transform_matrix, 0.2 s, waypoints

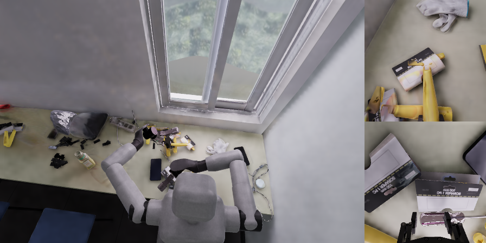R 285 106 47, 17 6 -98, 64 75 16, 47. L 506 153 59, 12 -56 -82, -98 -21 1, 28. Camera -99 48 1328, 54 3 -84, 8 -100 1
right matrix: -0.750 0.639 0.174 0.285 0.656 0.752 0.063 0.106 -0.090 0.161 -0.983 0.047; gripper: 0.047
left matrix: 0.179 -0.977 0.116 0.506 -0.804 -0.213 -0.556 0.153 0.567 0.007 -0.823 0.059; gripper: 0.028

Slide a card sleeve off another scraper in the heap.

right matrix: -0.756 0.615 0.225 0.289 0.649 0.747 0.144 0.099 -0.079 0.255 -0.964 0.074
left matrix: 0.177 -0.977 0.120 0.505 -0.799 -0.214 -0.561 0.153 0.574 0.004 -0.819 0.081; gripper: 0.000
